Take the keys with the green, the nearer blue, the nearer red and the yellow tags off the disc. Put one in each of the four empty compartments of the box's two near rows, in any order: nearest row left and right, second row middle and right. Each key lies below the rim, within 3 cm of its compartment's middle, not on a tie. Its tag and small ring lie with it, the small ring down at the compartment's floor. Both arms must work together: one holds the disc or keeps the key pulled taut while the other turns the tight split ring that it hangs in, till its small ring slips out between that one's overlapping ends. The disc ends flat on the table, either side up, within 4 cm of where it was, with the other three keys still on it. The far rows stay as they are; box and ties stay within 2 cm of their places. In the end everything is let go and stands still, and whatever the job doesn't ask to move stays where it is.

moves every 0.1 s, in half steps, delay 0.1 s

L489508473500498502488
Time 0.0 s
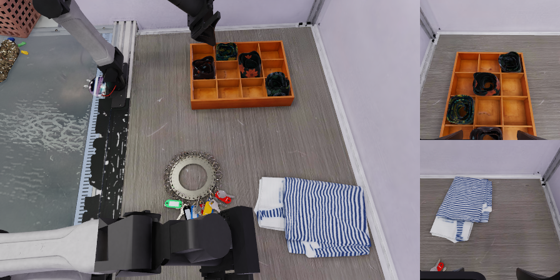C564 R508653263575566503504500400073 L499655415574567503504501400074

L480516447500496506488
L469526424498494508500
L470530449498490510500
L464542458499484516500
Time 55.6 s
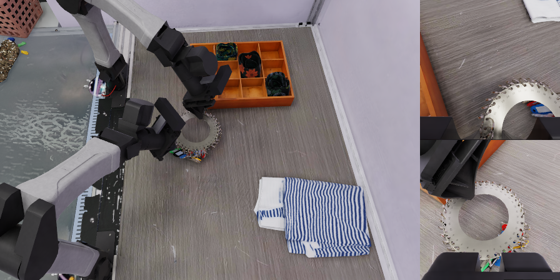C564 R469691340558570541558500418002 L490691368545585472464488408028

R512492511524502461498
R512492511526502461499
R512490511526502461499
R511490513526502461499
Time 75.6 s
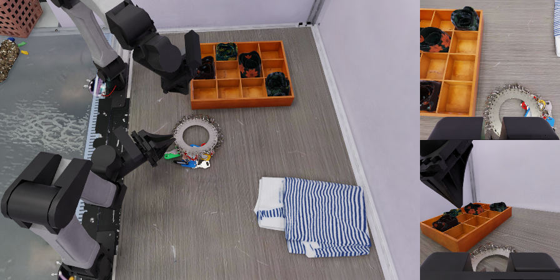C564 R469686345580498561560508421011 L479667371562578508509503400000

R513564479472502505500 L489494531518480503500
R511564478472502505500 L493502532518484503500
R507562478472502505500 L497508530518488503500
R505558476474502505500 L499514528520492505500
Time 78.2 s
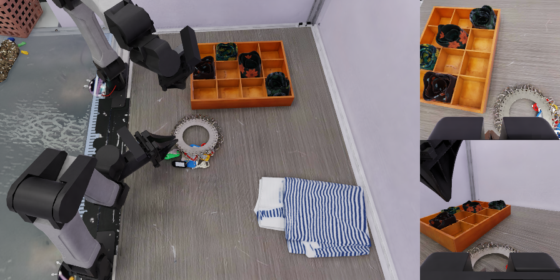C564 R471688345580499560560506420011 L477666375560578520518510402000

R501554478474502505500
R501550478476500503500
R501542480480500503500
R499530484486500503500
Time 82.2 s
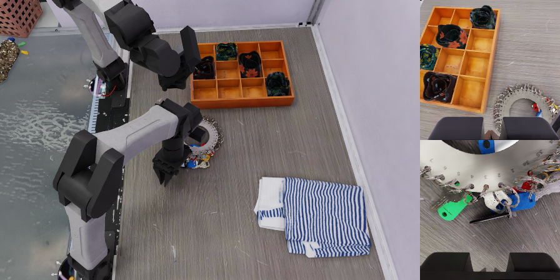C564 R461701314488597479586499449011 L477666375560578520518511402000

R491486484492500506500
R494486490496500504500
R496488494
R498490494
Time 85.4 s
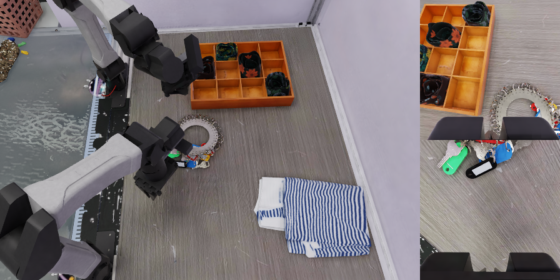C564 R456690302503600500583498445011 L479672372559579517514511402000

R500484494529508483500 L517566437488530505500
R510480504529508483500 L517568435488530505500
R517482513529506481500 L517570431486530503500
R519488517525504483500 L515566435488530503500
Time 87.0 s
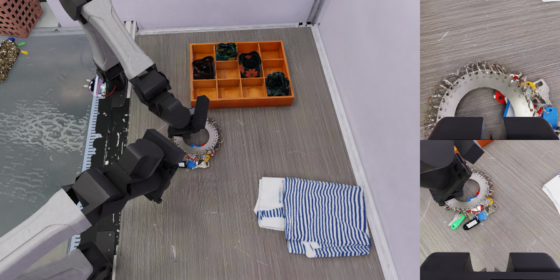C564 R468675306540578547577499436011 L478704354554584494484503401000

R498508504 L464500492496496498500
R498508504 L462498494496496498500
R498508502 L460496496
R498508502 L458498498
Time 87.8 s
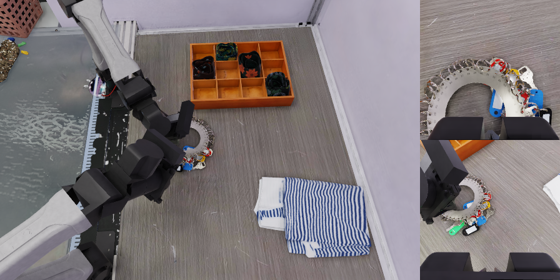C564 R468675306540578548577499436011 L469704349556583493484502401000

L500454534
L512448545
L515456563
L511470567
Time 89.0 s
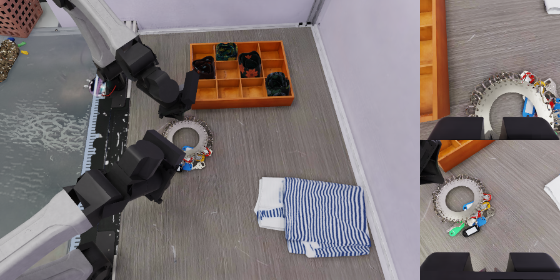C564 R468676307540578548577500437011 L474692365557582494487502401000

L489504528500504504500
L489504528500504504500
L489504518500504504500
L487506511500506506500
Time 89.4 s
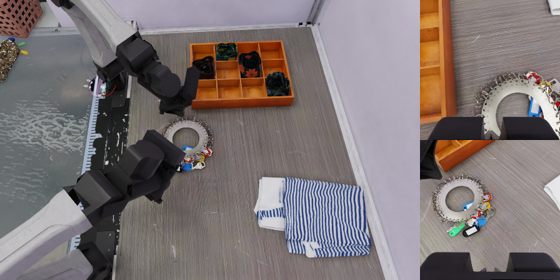C564 R468676307540578548577500437011 L474692368557582494487502401000

L486508507500504506500
L486508507500504504500
L488506507
L488506507
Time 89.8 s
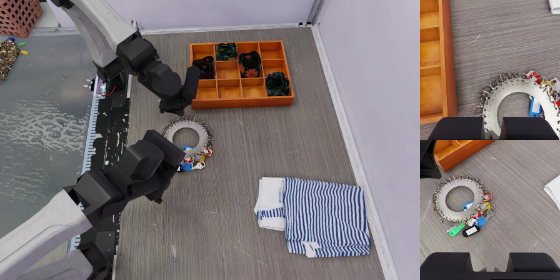C564 R468676307540578548577500437011 L474692368556582494487501401000

L488506507
L488506507
L488506507
L490506508
L494504504
L496502502
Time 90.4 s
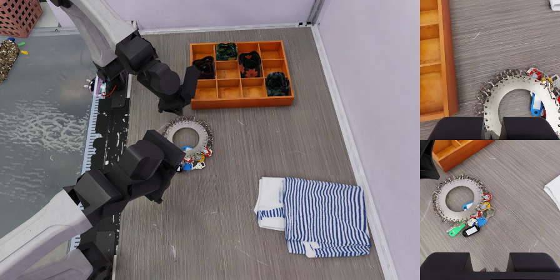C564 R468676307540578548577500437011 L473692369555583493486501401000

hold
hold
L498502502500500502540
L498502502500500502540
L498500502500500500540
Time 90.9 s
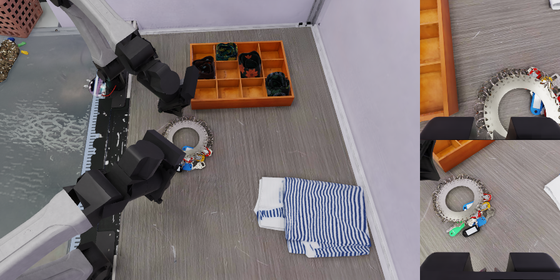C564 R468676307540578548577500437011 L473692369555583493485501401019

L500500502502500500532
L500500500502500500515
L500500500502500500507
hold
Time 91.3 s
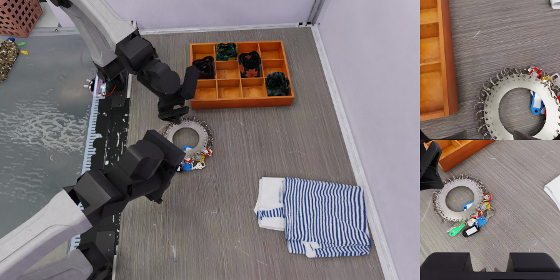C564 R468676307540578548577500437011 L472692369555583493485501401063

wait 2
L502506500500494500500
L506512500500490500500
L508516500500484500500
L510520500500482500500
L512520501500480498500
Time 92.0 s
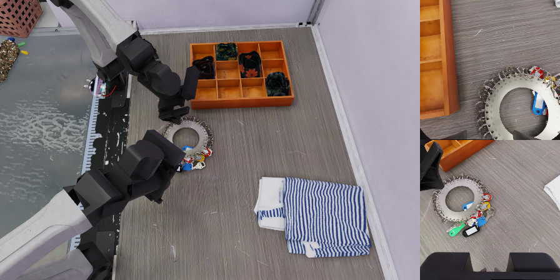C564 R468676307540578548577500437011 L472693369554584494487501401063

L514520501500478496500
L514520499498478496500
L514518499498478496500
L514520497498480496500
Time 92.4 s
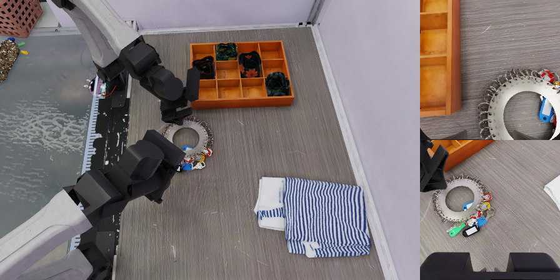C564 R468676307540578548577500437011 L473696370554584500496503400063

L514520497498482496500
L512522495498482496500
L512520495496486496500
L510522494498490496500
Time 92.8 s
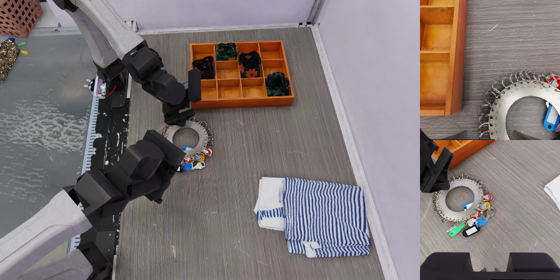C564 R468676307540578548577500437011 L474699370553584504503503400063

L510522496498494496500
L510524496498494496500
L510524496498496496500
L510524496498496496500
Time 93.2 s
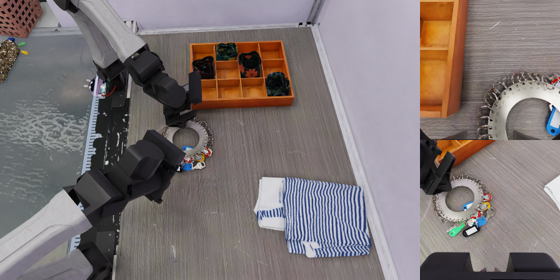C564 R468676307540578548577500437011 L474701370553584505504503400063

L510522496498496496500
L510522496498496496500
L510522496498496496500
L510524496498496496500
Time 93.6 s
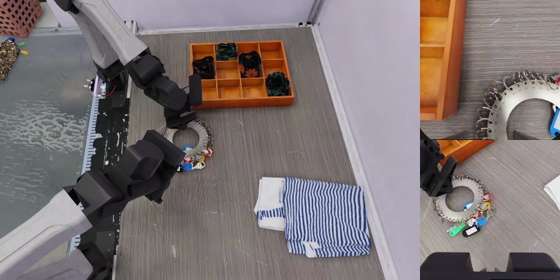C564 R468676307540578548577500437011 L474704370554584505504503400063

L510518496498496496500
L510512496498496496500
L508506496498496496500
L508506496
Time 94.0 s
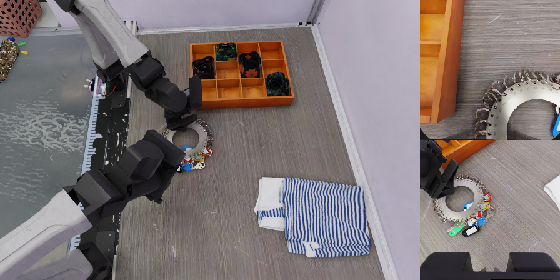C564 R468676307540578548577500437011 L475706370554584504504503400063

L506506498
L506506498
L506506498
L506508498
L506506498
L506506498
L506506500
L506506500
L506506500
L506506498
L506508498
L506506498
L504506500
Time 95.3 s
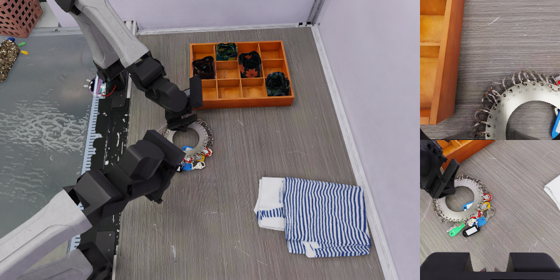C564 R468676307540578548577500437011 L475706369554584504505502400063

L504506500
L504506500
L504506500
L504506500
L502506500
L502504500
L502504500
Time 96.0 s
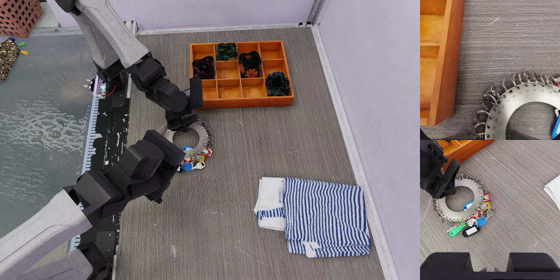C564 R468676307540578548577500437011 L475706369554584504505502400063

L502504500
L502506498500498498460
L502508496500498498460
L502506496500498498460
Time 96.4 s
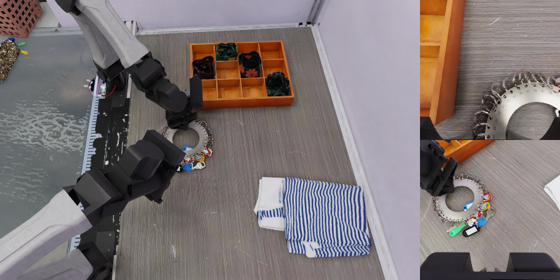C564 R468676307540578548577500437011 L476706370555583505506502400044

L500508494498498500461
L498508494498500502462
L498508494498500502463
L498508494498500502463
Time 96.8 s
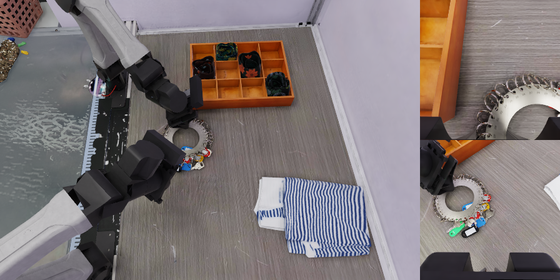C564 R468676307540578548577500437011 L476706370556583506506503400038

L498508494
L498508494
L498508494
L498508494
L498508494
L498508496
L498508496
L498508496
L496508496
L498508496
L498508496
L498504498498500502521
L500498500498500502521
L500498500498500502520
hold
L506496498
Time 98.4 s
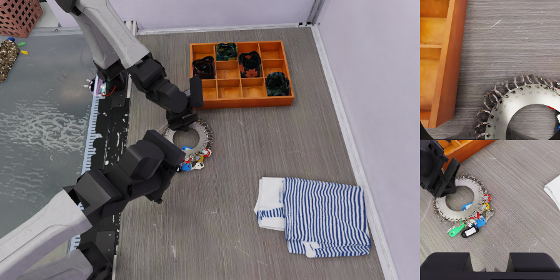C564 R468676307540578548577500437011 L476706370556583506506503400058

L516496499
L524496497
L532494494
L523494487
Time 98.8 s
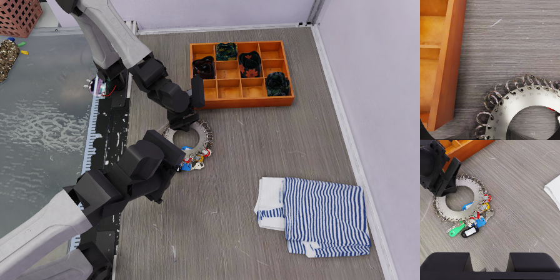C564 R468676307540578548577500437011 L477706370555584505506502400058

L513494483
L507494486
L503494486
L499494484
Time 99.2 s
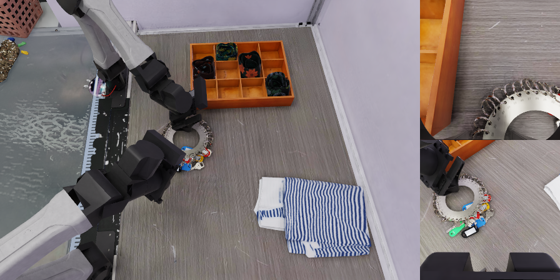C564 R468676307540578548577500437011 L478706369554584505506502400057

L495494482
L491494482
L489494483
L489494487
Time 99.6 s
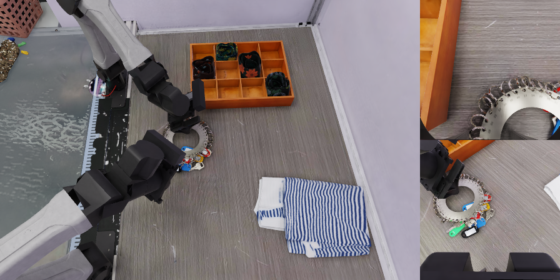C564 R468676307540578548577500437011 L477706367555583505506502400057

L492494494
L496494498
L498494498
L500494500
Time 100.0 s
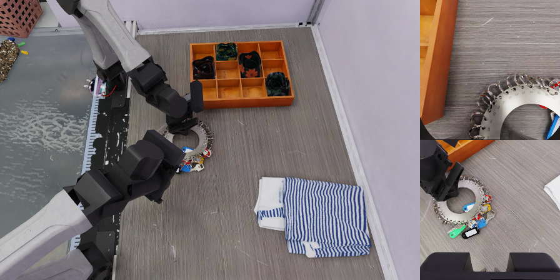C564 R468676307540578548577500437011 L476706366555583504506501400057

L500494500
L500494500
L500494500
L500494500
L500494500
L500494500
L500494500
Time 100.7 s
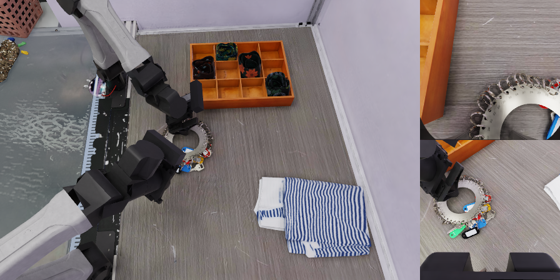C564 R468676307540578548577500437011 L476706366555583505506501400057

L500494500
L502494498
L504494498
L504494498
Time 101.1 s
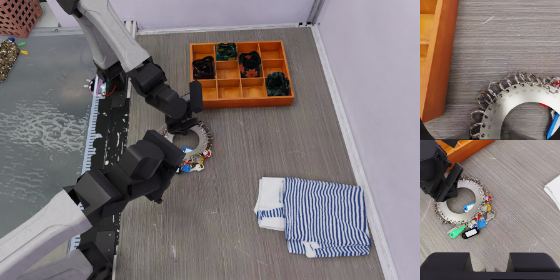C564 R468676307540578548577500437011 L475706366554584505506502400057

L506494498
L506494498
L506494498
L506494498
L506494498
L506494498
L506494498
L504496498
L504496498
L502496498
L502498502500500498460
L502500506500500498460
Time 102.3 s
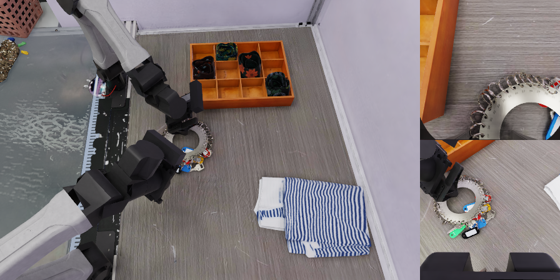C564 R468676307540578548577500437011 L475706366555584505506502400057

L502500506498500500460
L498504506498500502465
L494510506498502502471
L494510508498502502472
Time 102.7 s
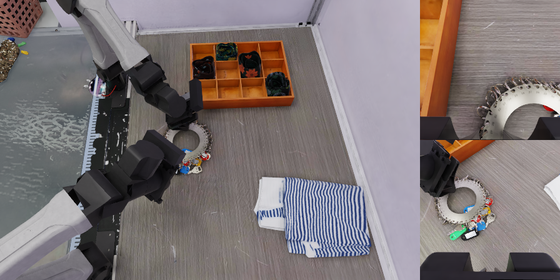C564 R468676307540578548577500437011 L476705366556583506507502400030

L494510508498502502472
L494510506
L494504506
L494498506
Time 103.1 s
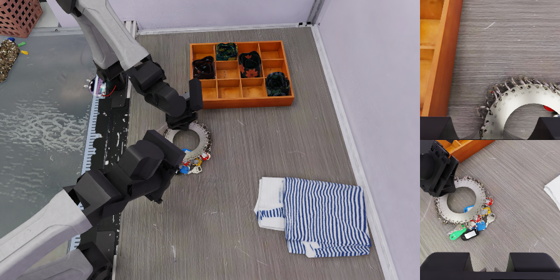C564 R468676307540578548577500437011 L476705366556582506507502400029

L494492506
L494488504
L496486502
L498484498
L502484496
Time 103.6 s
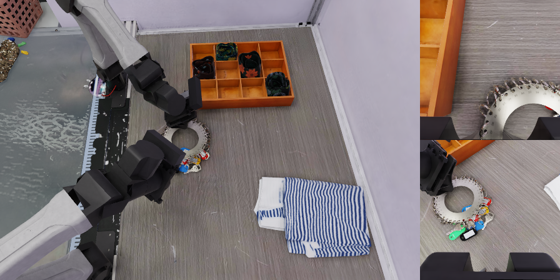C564 R468676307540578548577500437011 L475704368555583507507503400029

L504486494
L506488492
L506488492
L506488492
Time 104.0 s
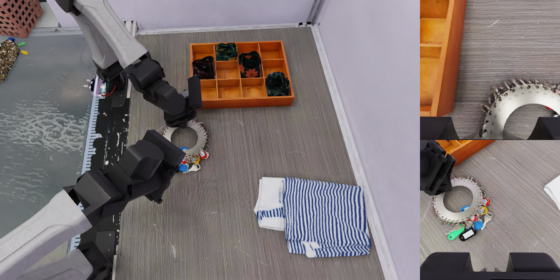C564 R468676307540578548577500437011 L475704368555583507507504400029

L506488492
L506488492
L506488492
L506490490
L504492490
L504496492
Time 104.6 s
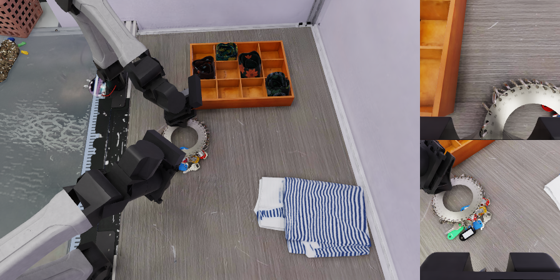C564 R468676307540578548577500437011 L475703368555583506506503400029

L502498494
L502498494
L502498494
L502498494
L502498494
L502498494
L504498496
L504498496
L504498496
L504498496
L504498496
L504498496
L504498498
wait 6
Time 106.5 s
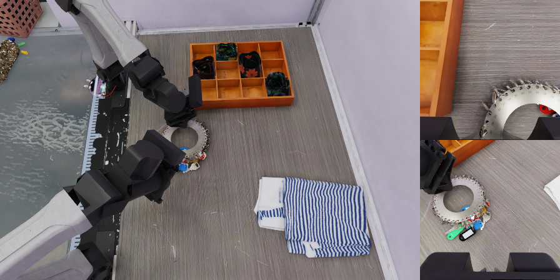C564 R468676307540578548577500437011 L475702367555583505506502400029

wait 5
L500486500
L502472500
L504460502502500502490
L504456508
L507458516510506506490
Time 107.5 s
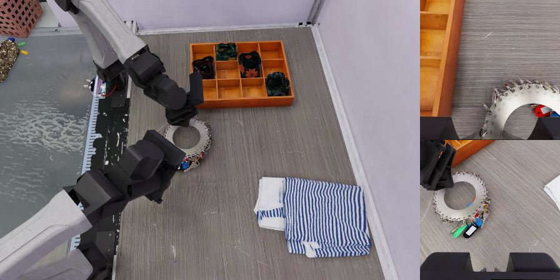C564 R468676307540578548577500437011 L478697366557582503506500400029

L511462525516510507490
R515500525498500502500 L515462529520514509490
R530500551494502504500 L517464529520516509490
R530498549 L507480522516512511490
